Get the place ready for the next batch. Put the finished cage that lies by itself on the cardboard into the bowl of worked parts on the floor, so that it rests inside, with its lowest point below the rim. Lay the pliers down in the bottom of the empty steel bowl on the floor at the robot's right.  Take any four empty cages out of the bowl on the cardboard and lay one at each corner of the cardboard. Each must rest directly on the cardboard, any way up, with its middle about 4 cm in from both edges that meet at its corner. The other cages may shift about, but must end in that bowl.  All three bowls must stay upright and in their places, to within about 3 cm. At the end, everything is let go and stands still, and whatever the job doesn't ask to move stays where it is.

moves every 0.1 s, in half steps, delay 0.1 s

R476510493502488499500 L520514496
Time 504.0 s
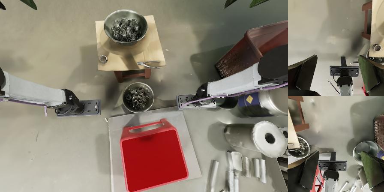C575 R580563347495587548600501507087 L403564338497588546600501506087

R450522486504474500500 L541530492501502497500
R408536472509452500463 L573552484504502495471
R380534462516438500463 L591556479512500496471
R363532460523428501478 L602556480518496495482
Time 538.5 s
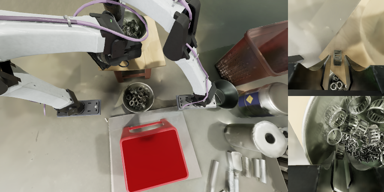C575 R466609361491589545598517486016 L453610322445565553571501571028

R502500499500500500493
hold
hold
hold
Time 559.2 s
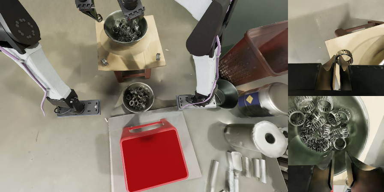C575 R490597363495588548590483540022 L440609384515589544599486493006

L503506501
hold
hold
hold
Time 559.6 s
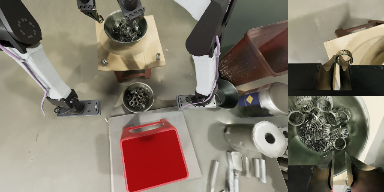C575 R490597363495588548590483540022 L440610384515589544599487492006

hold
R498518496495490491500 L499512498496500502495
R496536493490480481500 L499522498494500501495
R496546493489482479500 L499528498492500502495
R499548489488484482500 L499530498492500502495
R505538488490488485500 L499516498
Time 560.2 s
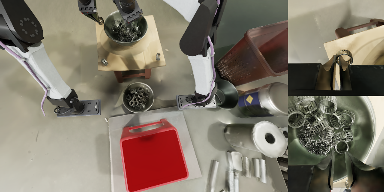C575 R488604363499590544587479545022 L440614384514590541599487493006

R505528493493492490500 L501504497
R504528495493492490500
R504534495492494489500
R504538495492494489500
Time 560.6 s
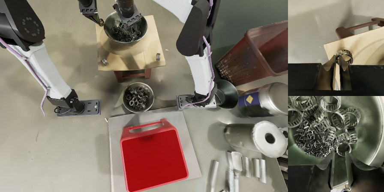C575 R488607363501591542586477546022 L440614384514590540599488493006

R503534494493494490500
R503528494494494492500
R504526495494494492500
R503524494494494492500
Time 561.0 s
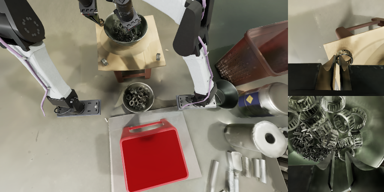C575 R488611363504591540585476546022 L440614384514590540599488493006

R503520494494494494500
R503510494495494496500
R504504495496494497500
R503504494498494496500
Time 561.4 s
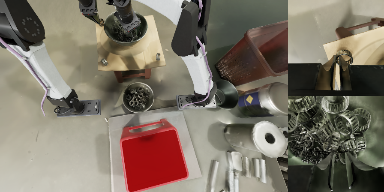C575 R488613363505592539585475547022 L440614384514590540599488493006

R503504494498494496500
R503504494496494497500
R504504495496496497500
R503502496
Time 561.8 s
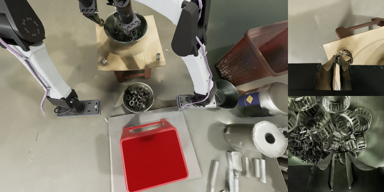C575 R488613363505592539584475549022 L440614384514590540599488493006

R502502495
R502502495
R502502495
R502502495
hold
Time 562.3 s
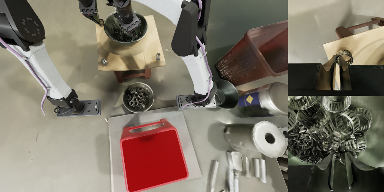C575 R489613362506592539583474549022 L440615384514591540599488493006

hold
hold
hold
L499496503
L499496503
L499496503
L499496503
L499496503
L499498503
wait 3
R502500499500500500478 L501498502502500499514
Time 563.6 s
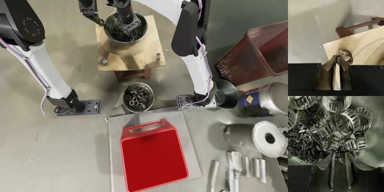C575 R489613362506592539583474549022 L440614384514591540599488493006

R502500499500500500478 L501500502502500499513
R501496502502500499490 L501500502502500499511
R499496503502500499494
R500496504502500499494
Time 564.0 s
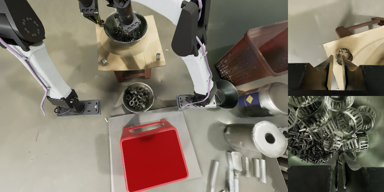C575 R489614362506593538583475550007 L440614384514591540599488493018

R500496504502500499494
R500496504
R499496503
R499496503
R498496505
R493496508
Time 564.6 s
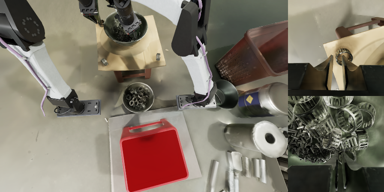C575 R490614361507593536583474550007 L440614384514591540599488493018

R491496509505500504494
R493498508
R495502507
R495502507
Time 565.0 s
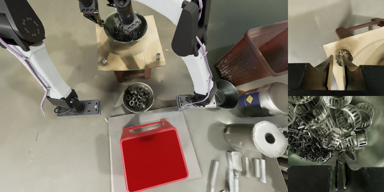C575 R489613361506593537583474550007 L440615384514590540599488493018

R495502507
R497502506
R497502506
R497502504
R497502504
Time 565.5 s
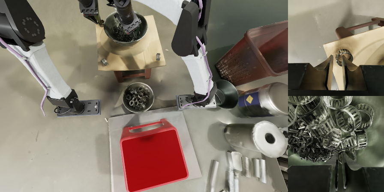C575 R489613361506593537583475550007 L440615384514591540599488493018

hold
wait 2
R504502500
R504502500
R504502500
